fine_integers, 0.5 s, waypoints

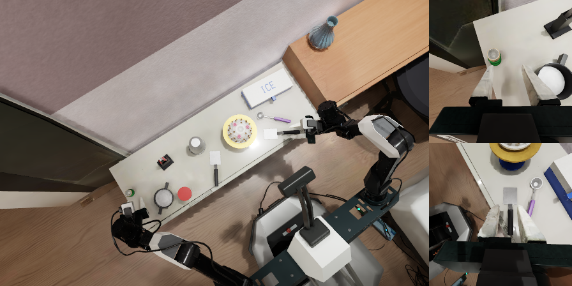R 350 -210 114, 42 64 -64, 84 -55 0, 35. L 504 500 80, 70 -28 -66, -37 -93 -1, 51. Camera 350 197 1418, 12 -8 -99, -59 -81 0
34983,-21037,11400,-22251,-11974,-10422,3462,50424,49976,7951,26812,-5222,12198,5121

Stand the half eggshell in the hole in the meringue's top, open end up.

34996,-21066,11384,-22240,-11973,-10425,3546,53418,51644,8611,27370,-3366,12915,5484
